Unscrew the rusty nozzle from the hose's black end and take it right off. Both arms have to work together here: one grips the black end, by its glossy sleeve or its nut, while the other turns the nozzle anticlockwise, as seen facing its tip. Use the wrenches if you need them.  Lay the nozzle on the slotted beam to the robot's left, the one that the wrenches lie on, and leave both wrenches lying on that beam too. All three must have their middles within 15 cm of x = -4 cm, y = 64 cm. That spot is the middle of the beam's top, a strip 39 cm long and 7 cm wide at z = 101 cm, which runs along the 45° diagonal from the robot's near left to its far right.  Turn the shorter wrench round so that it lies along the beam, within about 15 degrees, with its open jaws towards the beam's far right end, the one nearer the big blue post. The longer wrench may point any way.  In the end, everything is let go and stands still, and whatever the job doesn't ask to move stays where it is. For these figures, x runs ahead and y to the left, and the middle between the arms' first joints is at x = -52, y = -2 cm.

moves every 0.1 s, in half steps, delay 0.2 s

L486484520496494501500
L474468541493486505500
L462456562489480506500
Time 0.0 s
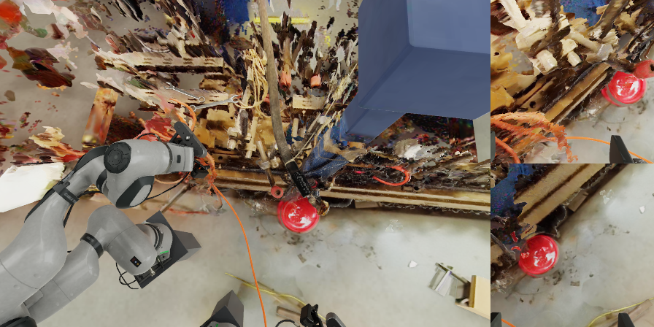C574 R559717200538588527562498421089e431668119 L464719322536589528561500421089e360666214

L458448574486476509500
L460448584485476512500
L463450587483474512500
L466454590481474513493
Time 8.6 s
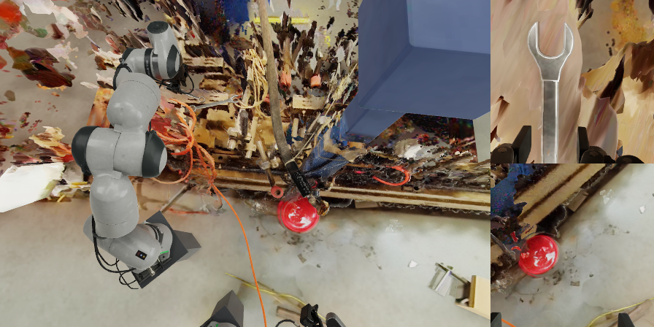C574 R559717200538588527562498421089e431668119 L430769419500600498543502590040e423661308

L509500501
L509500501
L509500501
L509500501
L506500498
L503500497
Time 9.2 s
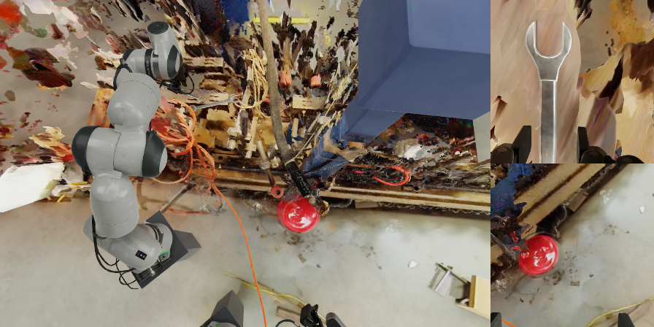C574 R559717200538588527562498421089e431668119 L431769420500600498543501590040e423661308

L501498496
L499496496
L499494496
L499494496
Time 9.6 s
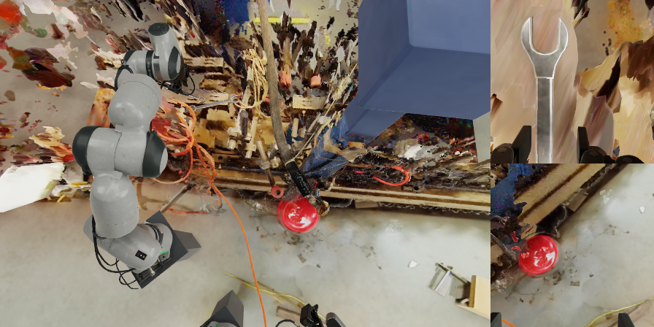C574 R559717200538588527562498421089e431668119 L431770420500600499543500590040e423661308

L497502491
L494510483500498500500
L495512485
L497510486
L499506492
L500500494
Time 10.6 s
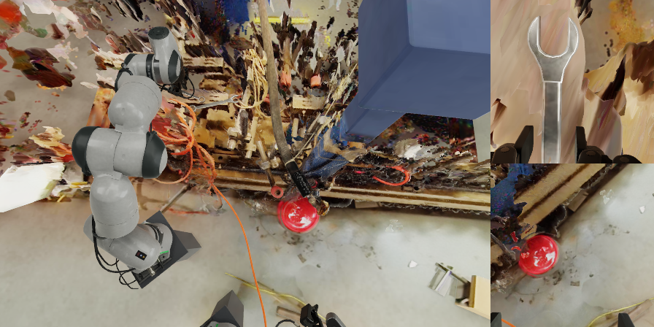C574 R559717200538588527562498421089e431668119 L430772419500600500543500590032e423661307

L500500494498500501482
L500500494498500501484
L500500494498500501484
L500500494498500501484
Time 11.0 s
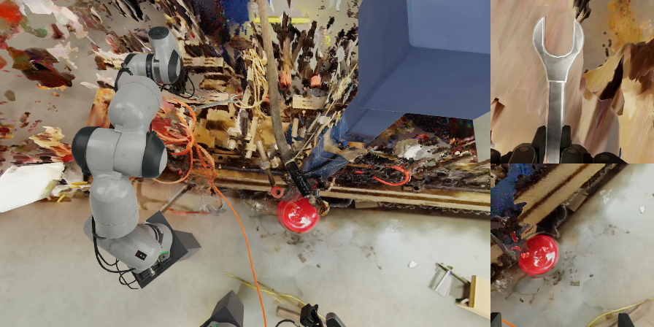C574 R559717200538588527562498421089e431668119 L431772419500600500543500590016e423660307

L500500494
L500500494
L500500494
L500500494
L500480494
L500460494
L490434497498516501490
L480414503500532500490
L453414510501546502490
L430422518501554502490
L438448517501582502490
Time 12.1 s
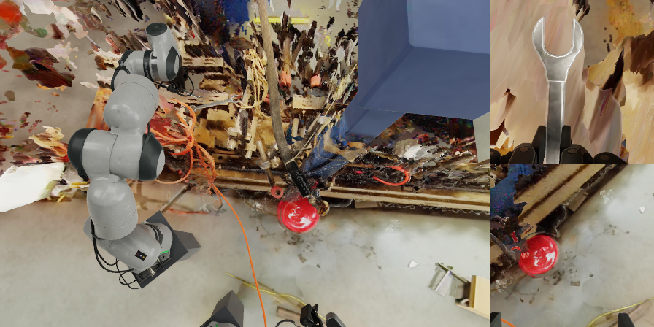C574 R559717200538588527562498421089e431668119 L431766417501600499550500587016e422658305

L455470518501606502490
L479484514501624502490
L494488513501632502490
L498488513501636502490
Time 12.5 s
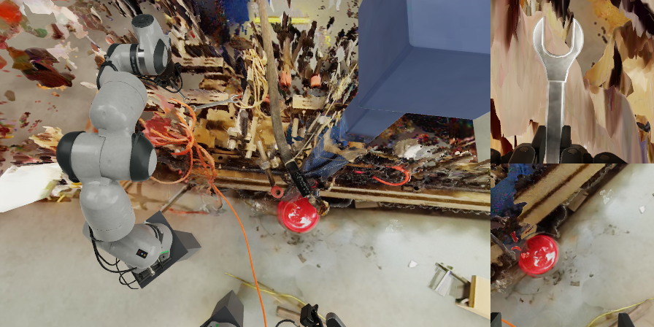C574 R559717200538588527562498421089e431668119 L423759418501600499580500560016e418656303

L495486515501638502490
L491484516501638502490
L488484515501638502490
L488484515503638501490
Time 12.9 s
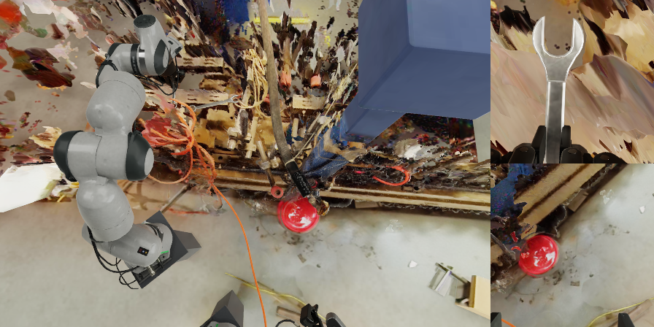C574 R559717200538588527562498421089e431668119 L424760418500600499600500496016e416656304

L488484515503638501490
L488484515503638501490
L488484515503638501490
L472490506503614501490
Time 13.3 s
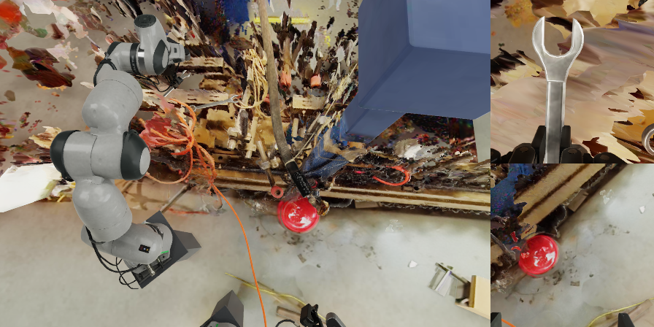C574 R559717200538588527562498421089e431668119 L424759418500600499573499432016e414656304

L455494499503590501490
L444504490503574501490
L438514486503566501490
L449526488503560501490
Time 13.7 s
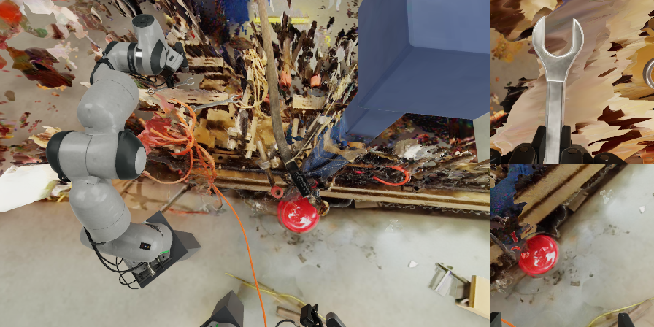C574 R559717200538588527562498421089e431668119 L421759417500600499526499403016e412655304

L463530492504554501490
L476528498504544501490
L484524503504530501490
L487518507505518502490
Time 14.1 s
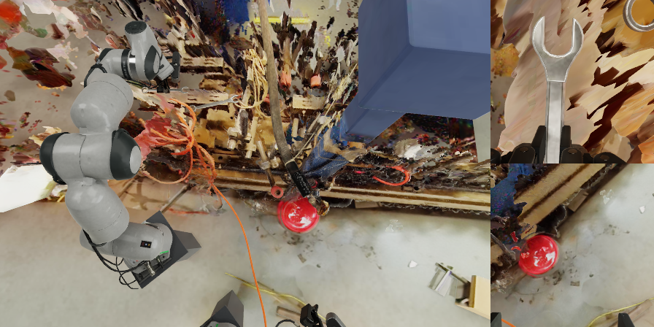C574 R559717200538588527562498421089e431668119 L415764414500600498498498400015e409654303

L489514510505512502490
L488514513503508503490
L486510515503506501490
L487510517503506501490
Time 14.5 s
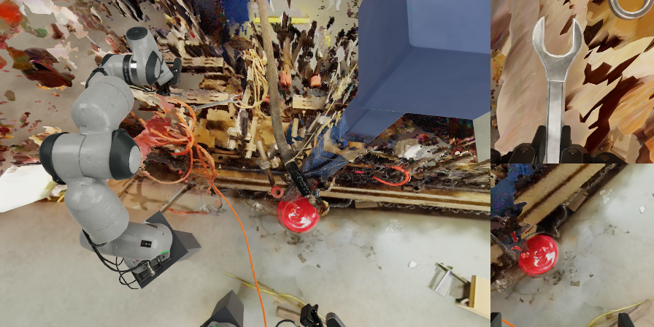C574 R559717200538588527562498421089e431668119 L415768413500600499490499401015e409654303

L486514520504504501490
L488518519505504502490
L488516519
L488510519
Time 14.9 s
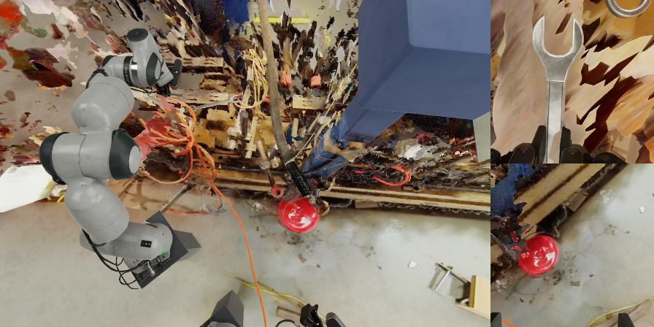C574 R559717200538588527562498421089e431668119 L415769413500600499489499401015e409654303

L488506521
L488502521
L488502521
L488502521
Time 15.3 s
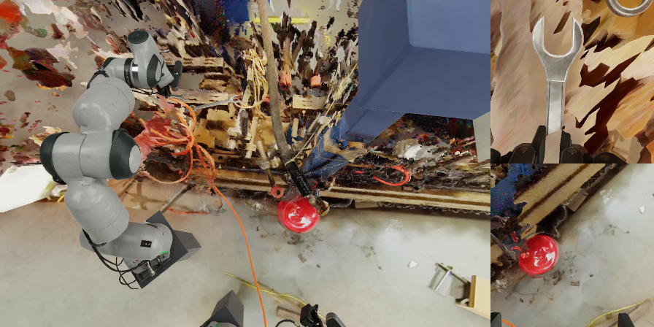C574 R559717200538588527562498421089e431668119 L415770412500600499489499401015e409655303

L486502522
L486502522
L490502519
L491502518
L491502518
L491502518
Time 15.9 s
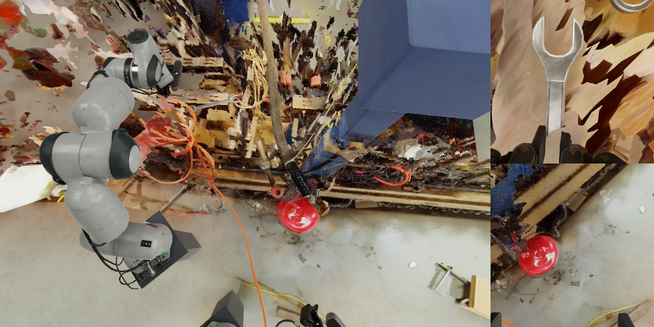C574 R559717200538588527562498421089e431668119 L414770413500600500489500401015e409655303

L491502518
L491502518
L493502515
L494500513
L497500510
L501498508
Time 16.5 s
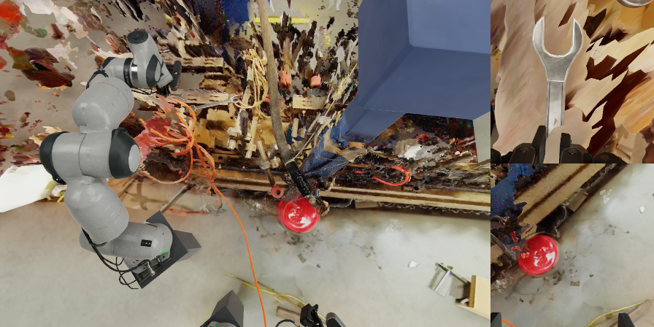C574 R559717200538588527562498421089e431668119 L413771414499600500488500401015e408655304

L500498506
L502498506
hold
hold
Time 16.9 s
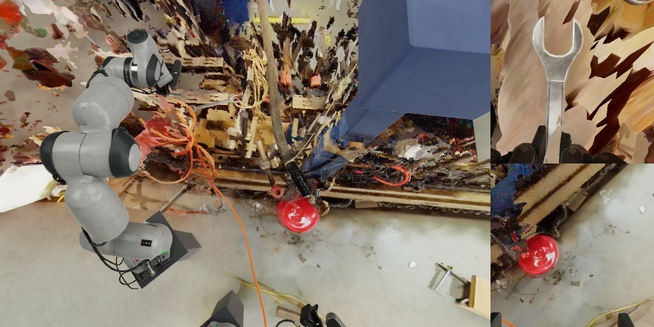C574 R559717200538588527562498421089e431668119 L413771415499600501488501401015e408655304

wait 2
L498500501498500501521
L498500501497500499521
L499500498497500499520
L499500496497500499512
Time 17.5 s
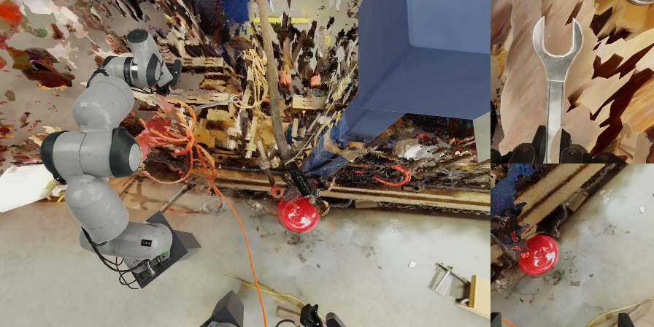C574 R559717200538588527562498421089e431668119 L413771415499600501488501401019e408655305

L502502493
L502504493
L502504493
L502504493
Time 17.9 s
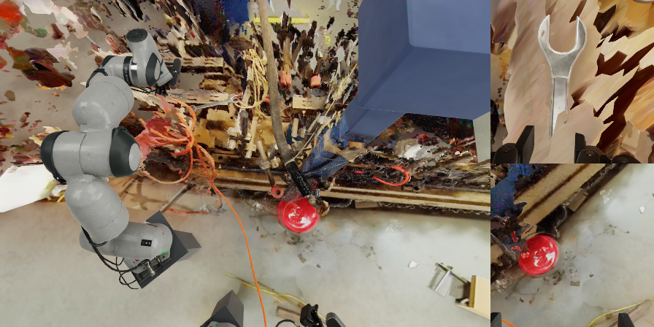C574 R559717200538588527562498421089e431668119 L413770416499600501487501401036e408656305

L502504493
L502504493
L502502493
L502502493
L502470495
L502440495
L502414495
R506500506508506506500 L503396490
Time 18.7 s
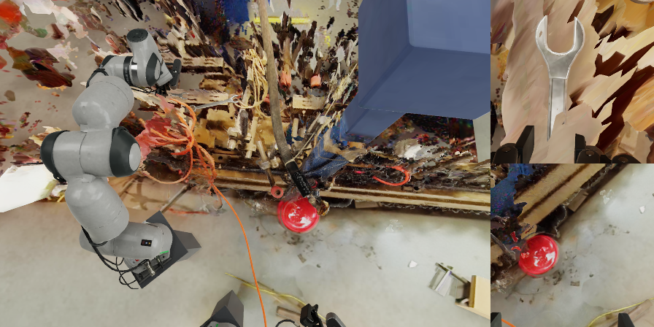C574 R559717200538588527562498421089e431668119 L413770416499600500487500401036e408655305

R512500511514514510500 L503388484
R519500517522518514500 L502392482
R524500519525522517500 L503394478
R527498522526524519500 L503398478
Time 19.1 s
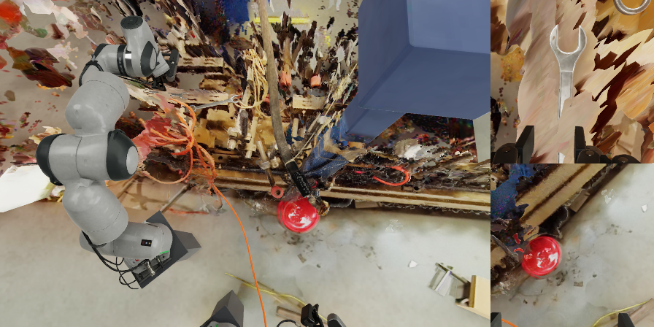C574 R559717200537588529560502420089e432667119 L414756417500600500487500401036e408653302

R529498522526524520500 L505400477
R529496524524524521500 L508400474
R529496524525524523500 L510400473
R528496526525524523500 L511402471
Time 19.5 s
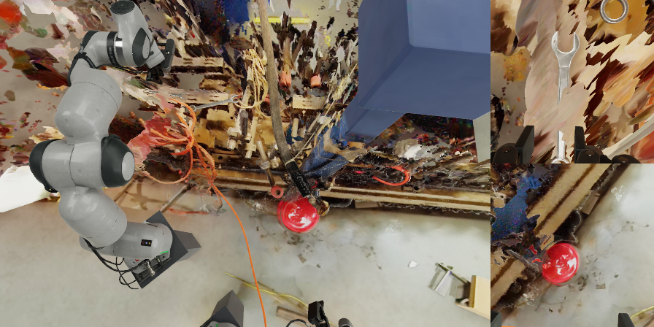C574 R561718203533587536550516415089e435664120 L414741415500600500487500401036e407650297

R529496528525524523500 L515404465501502502500
R527496529525524523500 L520406459502504499500
R527496529523522524500 L521410457502504499500
R525496529523522524500 L526416446503508497500
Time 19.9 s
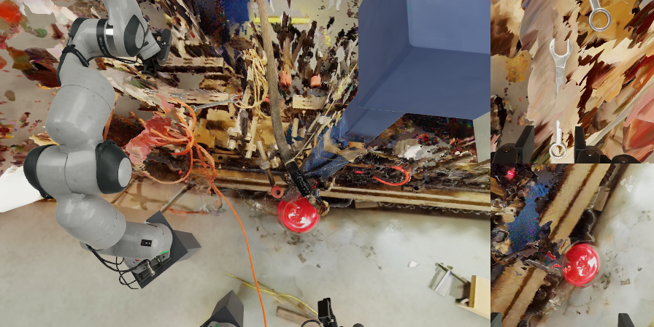C574 R564718205529586543538531413089e439661121 L416727413501600501486501401036e407648293

R528496531524522526500 L531420438504512494500
R528496531524522526500 L536426432504514492500
R528496531522522526500 L542438420505514490500
R527496529522522526500 L549450409504516488500
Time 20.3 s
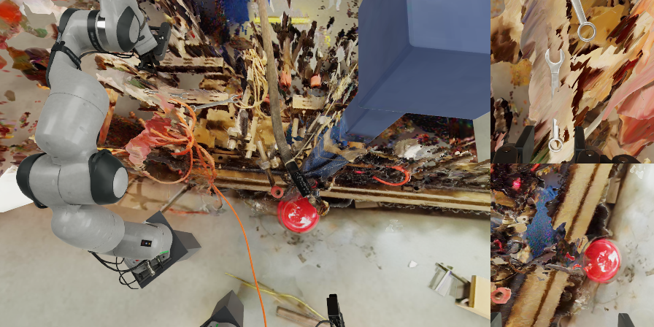C574 R567718208524583550526544414089e444657122 L419714408502600503482503402036e406645286

R525496529520522527500 L548460402504516488500
R525496529521522529500 L550468395504516488512
R526496531521522529500 L551474393504516488512
R525496529521522529500 L551478393504514488509
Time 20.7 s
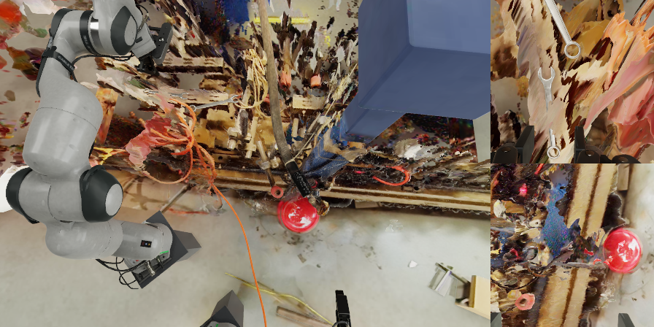C574 R570718211520581556511555417089e449654123 L425705399506600505474506404037e406642277

R528498531519522529500 L553484390504514488508
R528498531519522529500 L555488390505514485507
R525498529519520529500 L554492394505514485506
R525498529517520530500 L555496396507514485508
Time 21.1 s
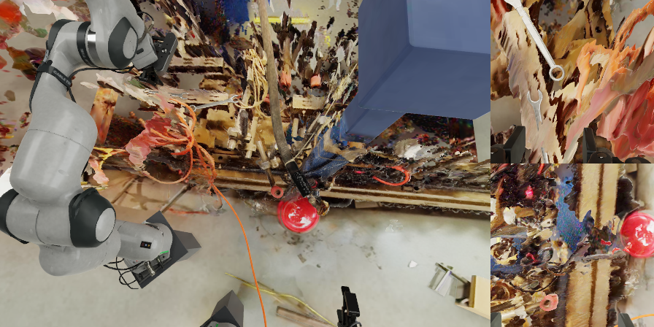C574 R572719215515577562496563422089e454651124 L432701387510599506467509406052e404640265

R523498530518520532500 L555498398508516487508
R523498530518520532500 L557500402508514487506
R521500531516518535500 L560502405510514486508
R519500531516518535500 L560504407509514484508
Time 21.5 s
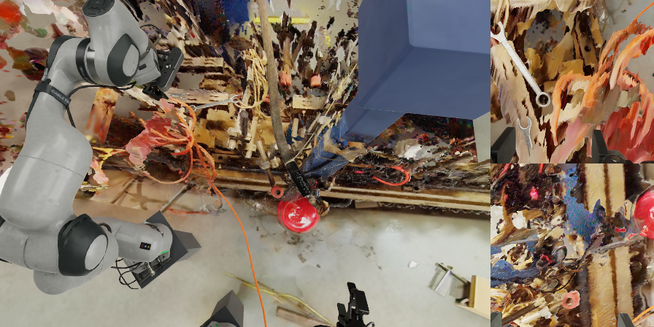C574 R574719218511573567480568429089e460649126 L440698373515599506460511409063e402640253

R517498530516516535500 L559506409509514484505
R515498531515516537500 L560508411509514484508
R514498529515514537500 L562510412509514484508
R514498529515514537500 L563510414509514484507
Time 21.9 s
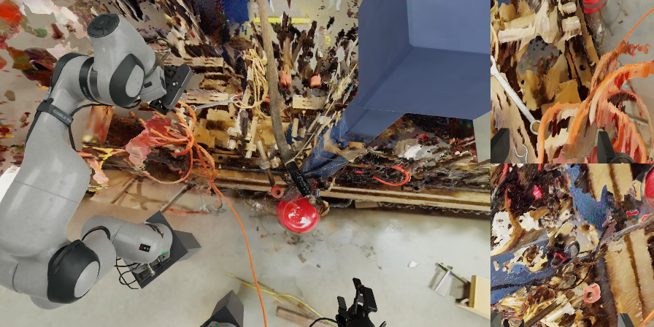C574 R577720222507569572464569437089e466646128 L449697361520598507453515413072e399641242

R515498531515514537500 L563510414509514484507
R513498531513514538500 L566510415509514484507
R513498531513514538500 L564512418509514484506
R511498532514512540494 L567512419509514484500
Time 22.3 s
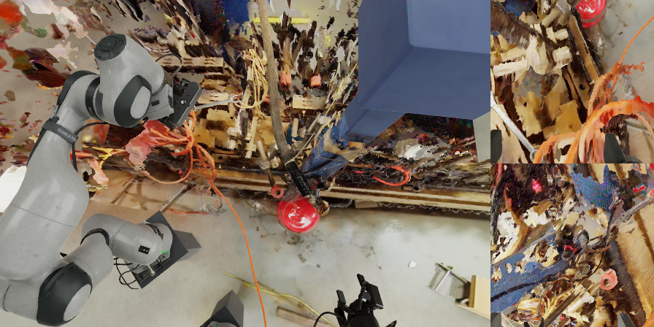C574 R578721225502564576449566445089e471645130 L458697350524597508447520417084e396643234

R511500532514512540494 L568514421509514484500
R512500530511512538495 L566512424509512484500
R513500531511512538500 L570514427509512484500
R511500532512512540500 L572514428509512484500
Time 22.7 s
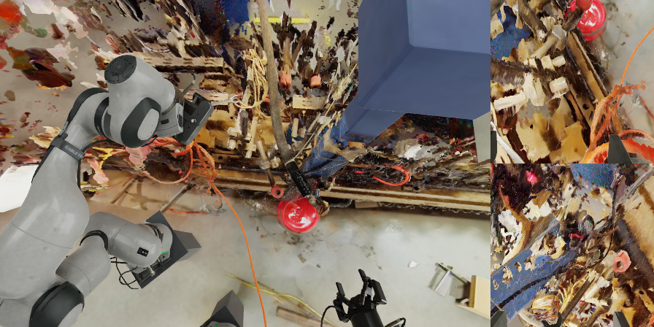C574 R579722229496559580436560453083e477643134 L468697339529595508441525423087e392645228

R511500532512510540500 L571514431507512483500
R511500530510510541495 L573516430507512483500
R511500530510510541495 L574516432507510483500
R511500530509510539500 L575516436505510483500
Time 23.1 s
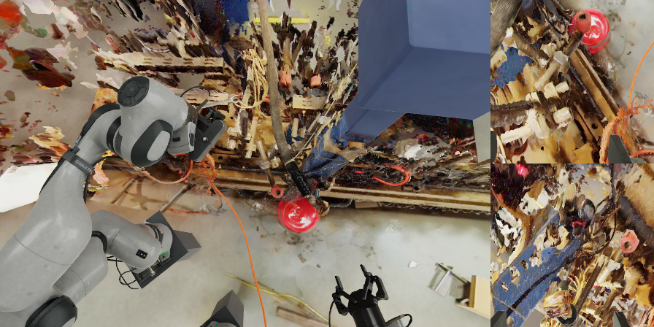C574 R580723233491554584424551460083e482642138 L479698329534593509436530429087e389648224

R511500532510510541500 L576516437505510483500
R509500531508508542500 L576518439505510483500
R509500531508508542500 L575518442505510483500
R509502531508508542500 L578520443505510485500
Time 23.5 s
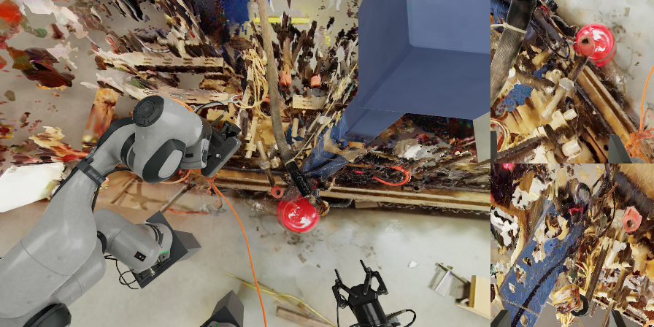C574 R580724237486548587414538465078e487641144 L491700320540591509432535436087e386649223

R509502531506508542500 L581522446504510486500
R509502531506506540500 L580524451503510484500
R509502531506506540495 L583528454501510485500
R509502531506504542495 L585532458501510485500
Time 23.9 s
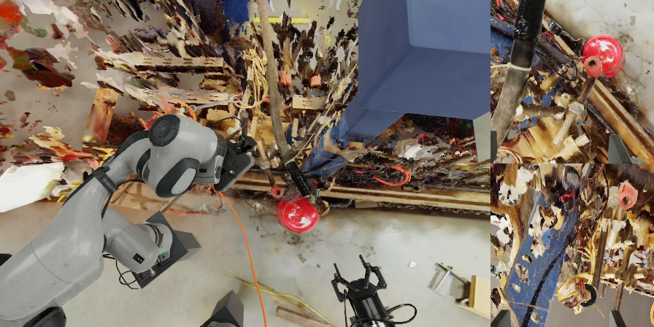C574 R580725241481542589407523470078e492641150 L502701312544589509429541443087e385648224

R508502529506504542495 L585532459502512487500
R508504529506504542500 L587536463502512487500
R506506530504504543500 L588538467504512486500
R506504530504504541500 L587538470504512486500
